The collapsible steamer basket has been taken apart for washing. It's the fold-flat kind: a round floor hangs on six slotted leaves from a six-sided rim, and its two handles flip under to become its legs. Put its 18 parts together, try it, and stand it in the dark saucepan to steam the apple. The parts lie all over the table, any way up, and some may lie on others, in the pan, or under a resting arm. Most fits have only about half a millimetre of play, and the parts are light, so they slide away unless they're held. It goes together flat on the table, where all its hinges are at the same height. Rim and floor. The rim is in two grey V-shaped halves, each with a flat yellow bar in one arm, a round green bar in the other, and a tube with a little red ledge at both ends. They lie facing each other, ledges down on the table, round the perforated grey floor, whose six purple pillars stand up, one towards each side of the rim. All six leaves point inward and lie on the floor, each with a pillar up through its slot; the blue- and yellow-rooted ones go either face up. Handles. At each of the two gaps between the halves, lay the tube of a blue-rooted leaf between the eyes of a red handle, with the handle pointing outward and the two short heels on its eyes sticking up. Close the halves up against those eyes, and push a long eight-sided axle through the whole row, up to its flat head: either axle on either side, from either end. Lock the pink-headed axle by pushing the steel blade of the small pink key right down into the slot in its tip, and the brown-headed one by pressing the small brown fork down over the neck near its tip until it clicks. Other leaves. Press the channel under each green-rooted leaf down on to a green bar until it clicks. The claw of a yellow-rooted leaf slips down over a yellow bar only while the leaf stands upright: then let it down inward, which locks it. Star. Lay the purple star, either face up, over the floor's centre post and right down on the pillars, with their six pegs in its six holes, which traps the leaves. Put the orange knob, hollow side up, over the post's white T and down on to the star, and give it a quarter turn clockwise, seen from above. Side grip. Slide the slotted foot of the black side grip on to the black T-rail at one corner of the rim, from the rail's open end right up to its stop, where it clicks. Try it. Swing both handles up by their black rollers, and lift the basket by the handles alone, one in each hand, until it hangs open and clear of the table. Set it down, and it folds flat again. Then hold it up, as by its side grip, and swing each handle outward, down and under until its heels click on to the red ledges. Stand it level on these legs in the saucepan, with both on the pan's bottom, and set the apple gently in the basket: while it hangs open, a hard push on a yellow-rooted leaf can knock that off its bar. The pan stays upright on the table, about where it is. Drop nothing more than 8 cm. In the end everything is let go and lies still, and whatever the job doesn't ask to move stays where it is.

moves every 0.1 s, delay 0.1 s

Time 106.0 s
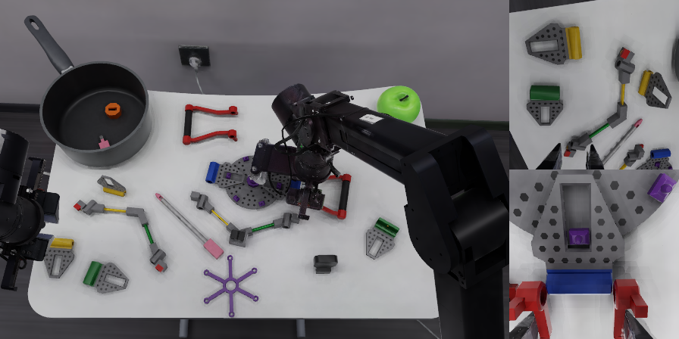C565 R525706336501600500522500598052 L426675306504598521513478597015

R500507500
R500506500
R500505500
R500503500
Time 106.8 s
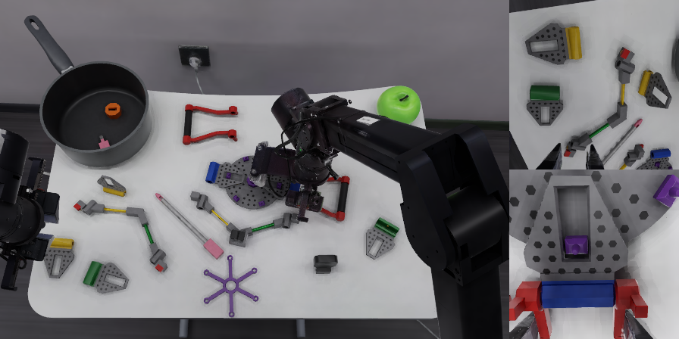C565 R525709336501600500522500598052 L426675306504598521513478597015

R500500500500500500509
R500500500500500500506
hold
hold
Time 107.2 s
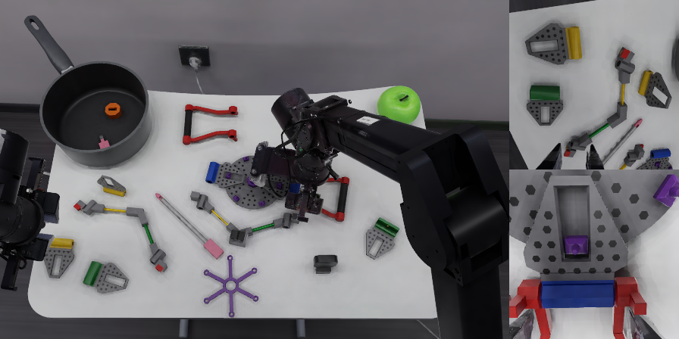C565 R525709336501600500522500598060 L426675306504598521513478597015

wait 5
R500493500 L502496504500505500510
R500486500 L504491509500510501510
R496478504501503504500 L508489514501516502506
R491473509503506507500 L509490516500520502500
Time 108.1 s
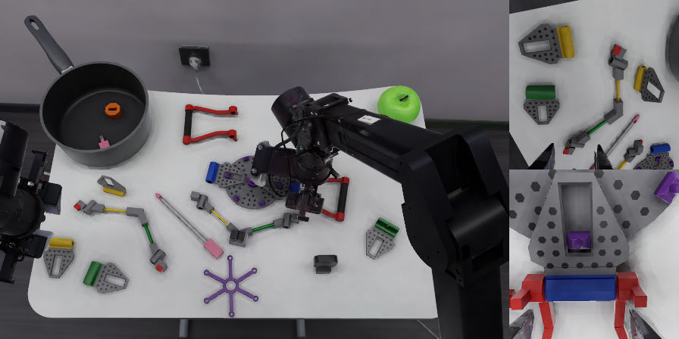C565 R525706336501600500523500597060 L427673310505598522522478595025

R486476514505509512507 L511492516500522502500
R483480515506511515507 L511493517500523503500
R482483518506512517505 L511494517500523503500
R481483519506513518500 L511495517501522502500
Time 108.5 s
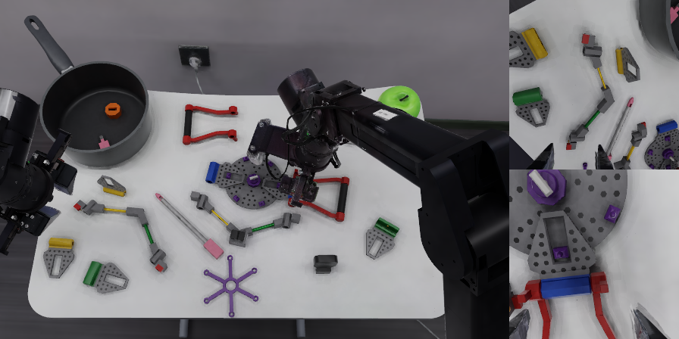C565 R520699341486599507535498594066 L431670317508598520547479585025

R482483518506512518500 L512496516501522502500
R481483518506512519500 L512496517501523502500
R481481519506511519500 L512497517501523502500
R482480520506510520500 L512498517501523502500
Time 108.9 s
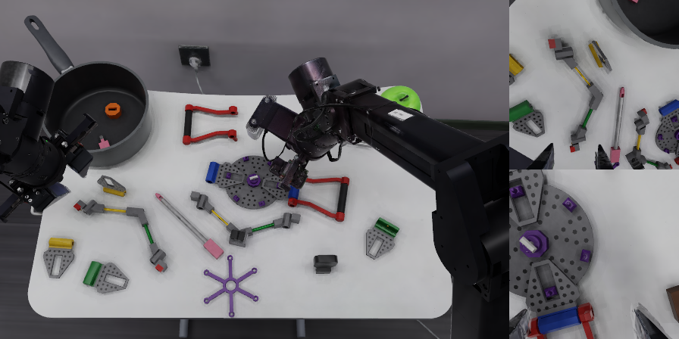C565 R515695347468593517550501587066 L435669324510598519569480569025

R483478519506509520500 L513498516501523502500
R484477519506509521500 L514499517502523502500
R484474518506508521500 L514500516502522502500
R484472517506507522500 L514501516502522502500
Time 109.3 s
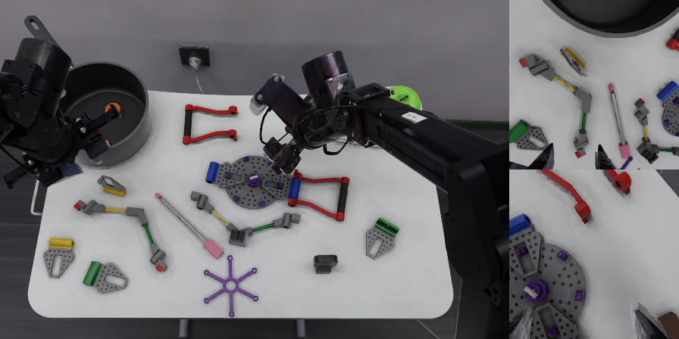C565 R510689353451583527559509580066 L440669331512598517586481548025

R485470516506506522500 L514501516502522501500
R486469515506505522500 L514502516502523501500
R488467513505504523500 L515502516502523501500
R489466511505503523500 L515503516502523501500
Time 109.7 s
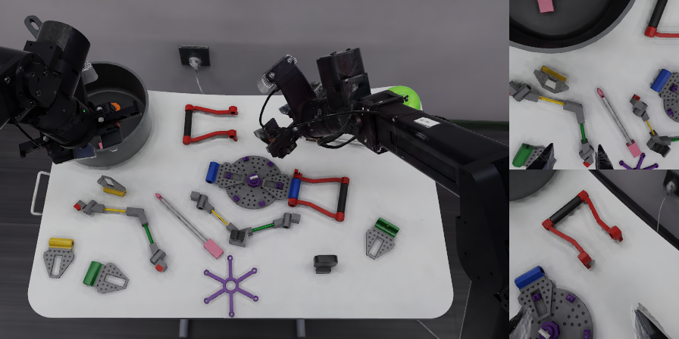C565 R506681358434567535562521575066 L445670338515598515596482522025

R491464508506501523500 L515504515502523501500
R492462506506500523500 L515505515502523501500
R494461503506498523500 L516505514503523501500
R495460500506497523500 L516505514503522501500
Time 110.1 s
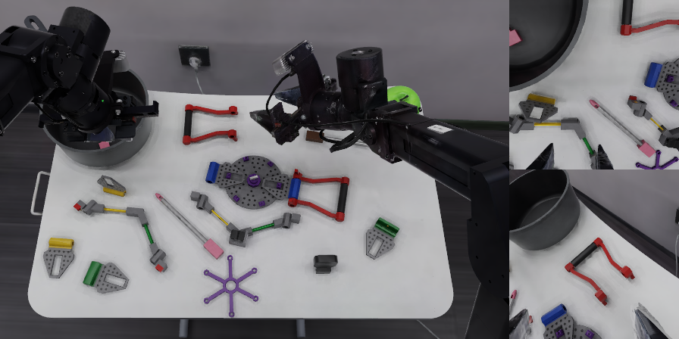C565 R504671360420546539557535575066 L451672344517598513598484495025

R498460495506495523500 L517506514503522501500
R500460491506494522500 L517507514503523500500
R502461485506491521500 L517508513503523500500
R504463480507489520500 L517508513503523500500
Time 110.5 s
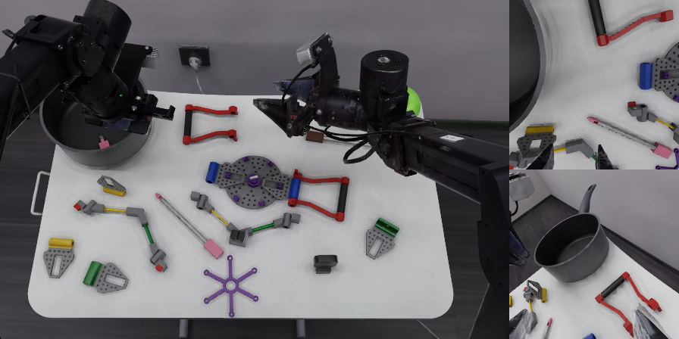C565 R505661357409522536542546578066 L456675350519597512594486468025

R507469472507487518500 L517509512503523500500
R509473467508486516500 L517510511503523500500
R509488465507486512500 L516510510503521500500
R509502465507487509500 L516509509503519500500
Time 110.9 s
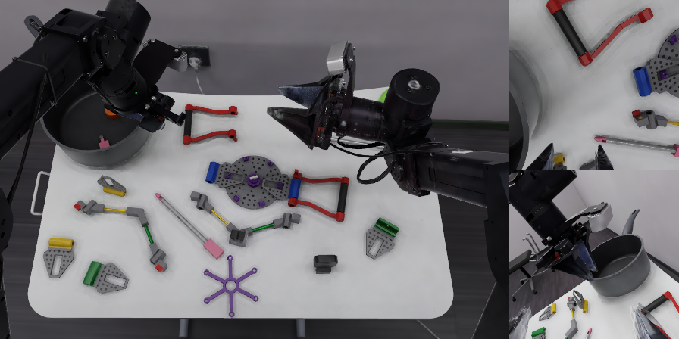C565 R509653347403501523520547586066 L462680355521597510582488444025

R507510471505490506500 L513506506502515499500
R504503484504494503500 L514508507502517499500
R501495495504497502500 L516510508503520499500
R500496499 L518514508504522499500
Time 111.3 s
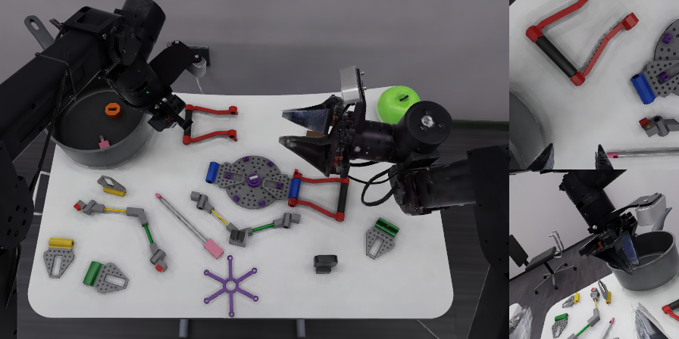C565 R511657340401496514510546588066 L466684358522597508568491428025

R500497499 L519514508504522499500
R500497499 L518513509504521498500
R500497500 L516512508504519498500
R500498500 L513509505503516498500
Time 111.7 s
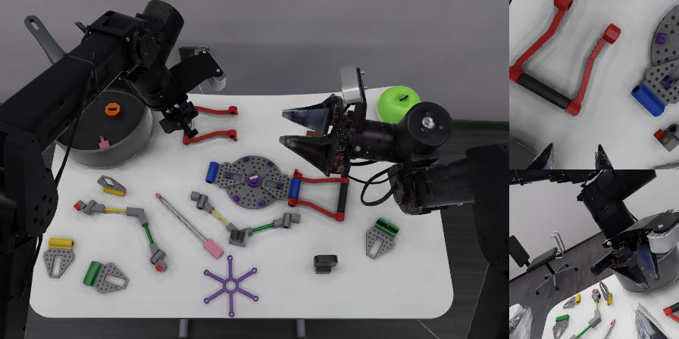C565 R511656340401495514510546588066 L472690361524597506548493413025

R500498499 L511507504502512499500
R500497500 L510506503502510498500
R500497500 L508506501501508498500
R500498499 L508505501501507498500
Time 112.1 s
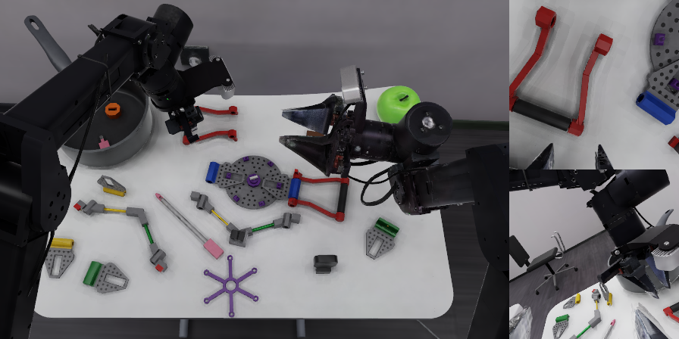C565 R511656340401495514510546588066 L474694362524597505537495407025

R500498499 L508505502502506498500
R500498499 L508504502502507498500
R500498500 L508504502501507498500
R500498500 L506503501500505498500
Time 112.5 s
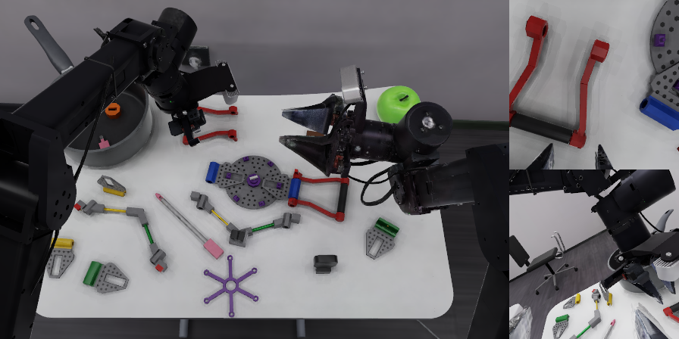C565 R511656340401495513510546588066 L475696363525597505531497405025

R500498500 L504500499
L504498498
L504498499
L504498499
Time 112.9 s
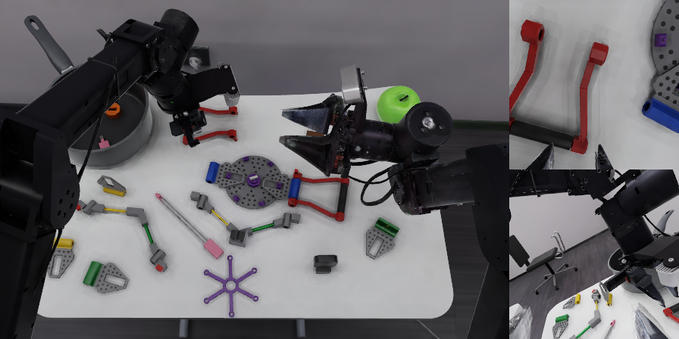C565 R511656340401495513510545589066 L476697363525597504529497404025

L504498499
L503498499
L504498499
L504498499
L504497499
L504498499
L503498498
L503498498
L504498499
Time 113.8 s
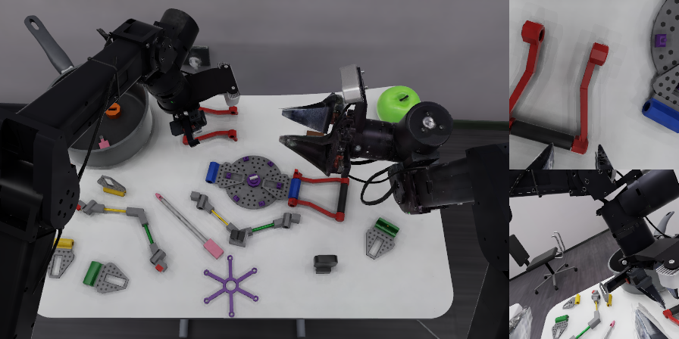C565 R511656340401495513509545589066 L476697363525597504529497404025

L504498499
L504498499
L504498499
L503498499
L503498499
L503498499
L503498499
L504498499
L503498499
L503498499
L504498499
L503498499
L507508499
L509515500
L510518500
L508513499
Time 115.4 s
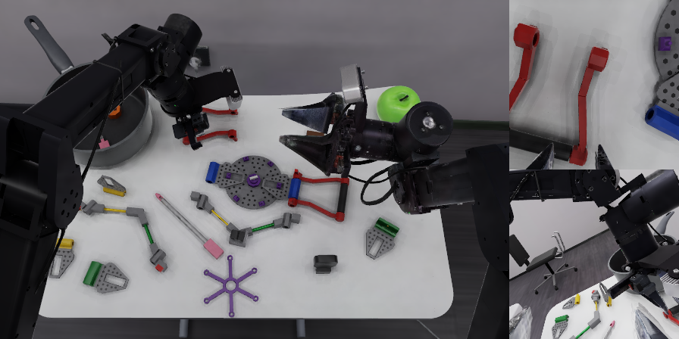C565 R511656340401495513509545589066 L477702363525597504528497404025

L507509500
L507508501
L506508500
L506508500
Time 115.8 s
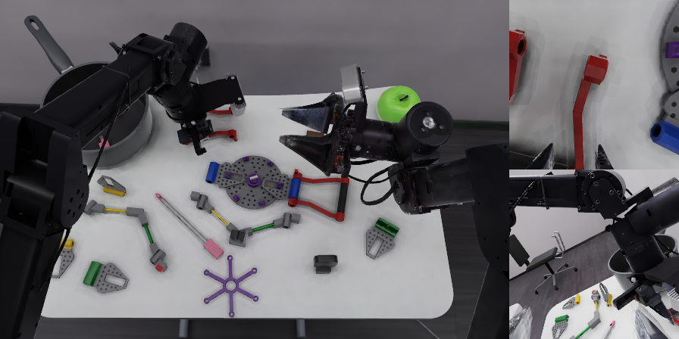C565 R511656340401495513509545589066 L478705363525597504527497404025

L505505500
L505505500
L505505500
L505505500
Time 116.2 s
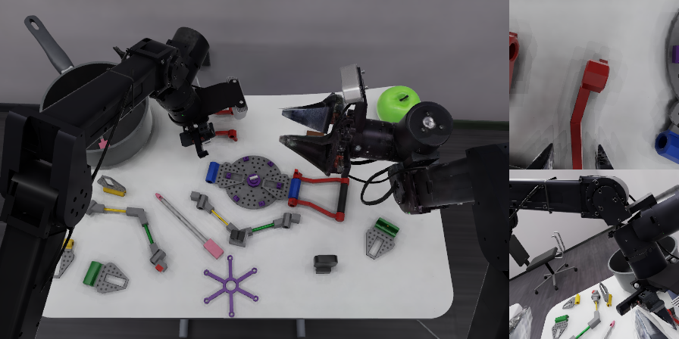C565 R511656340401495513509545589066 L479708363525597504527497404025

L505502500
L504500499
L503498500
L503498500
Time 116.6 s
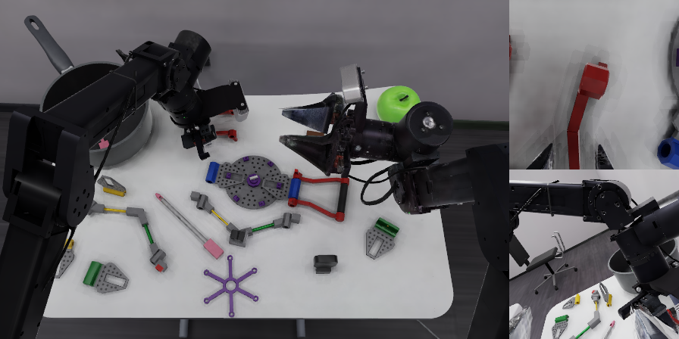C565 R511656340401495513509545589066 L479709363525597504527497404025

L503498500500500498474
L503498500500500498474
L503498500500500498487
L503498500499500498495
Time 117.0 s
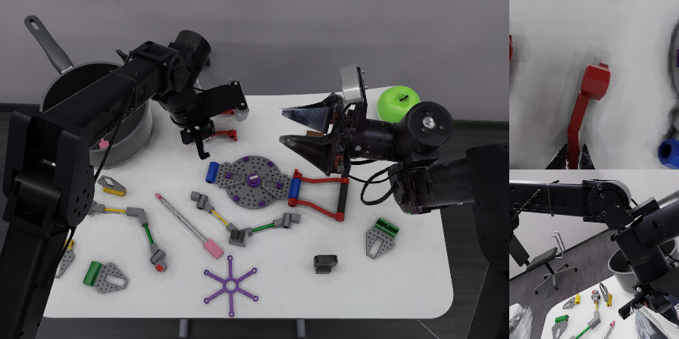C565 R511656340401495513509545589066 L479709363525597504527497404006

L503498500499500498495
L502499499500500499495
hold
L501498500
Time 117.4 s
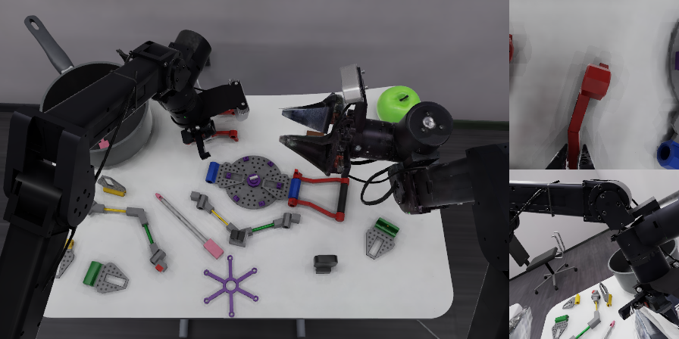C565 R511656340401495513509545589066 L480709363526597504527497404006

hold
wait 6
L501489499
L501479499
L506474500500498495495
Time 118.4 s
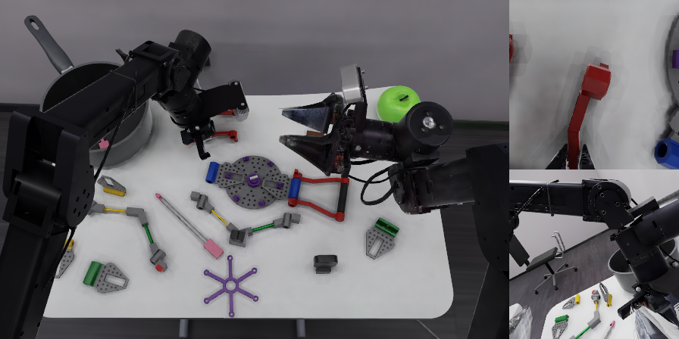C565 R511656340401495513509545589066 L480707363526597503527496404006

L511475501500495490495
L515477500498492485495
L517478500498491482495
L518476499498491481495
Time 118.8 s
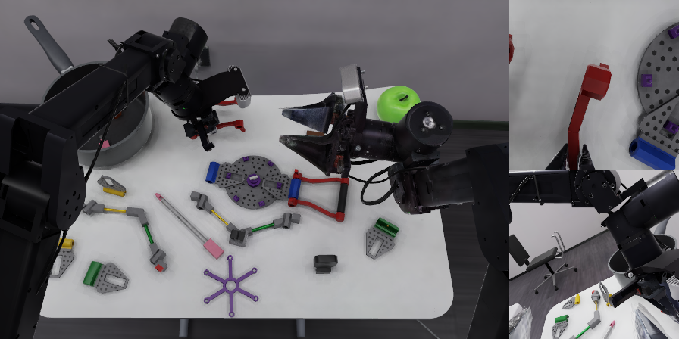C565 R511656340401495513509545589066 L485698362540592504534489407006

L518474499498491480495
L517473498497492479495
L517473497497493479495
L516472495496494479495
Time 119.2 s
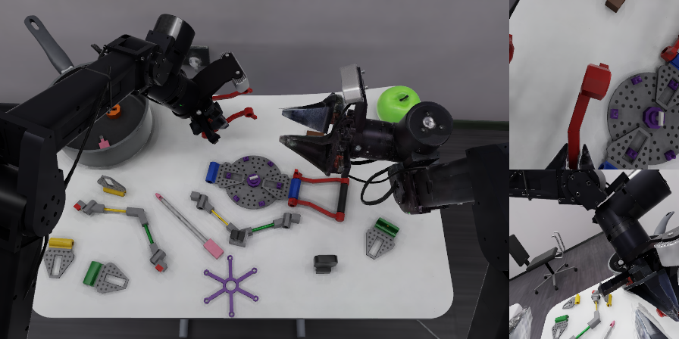C565 R511656340401495513509545589066 L490689360560580506540476412006

L515470493496494478495
L513468490495496478495
L511467489495497478495
L508467485494499478495
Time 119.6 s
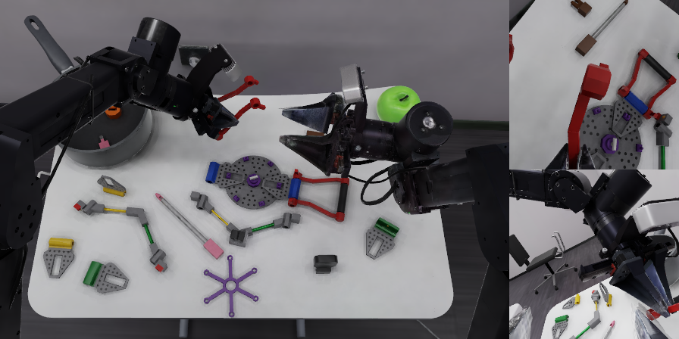C565 R511656340401495513509545589066 L494679356578562506538460417006

L507467482494500478495
L505466479493502478495
L503466477493503478495
R490499501 L499469475494505480494
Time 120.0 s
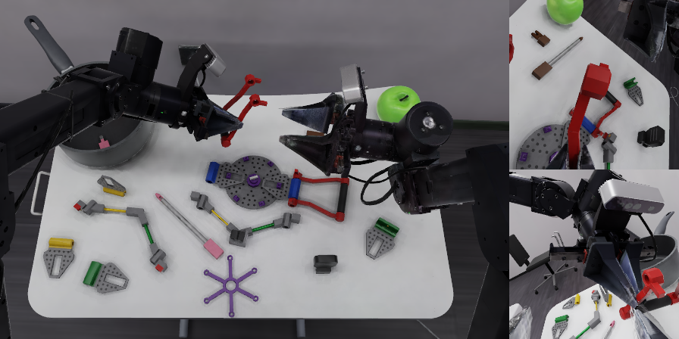C565 R511656340401495513509545589066 L496669347591540501526443422006

R482499502 L498473476495505483494
R479500503 L498477480496505487494
R487501503 L499485490498503492494
R496502503 L498489491499503493494
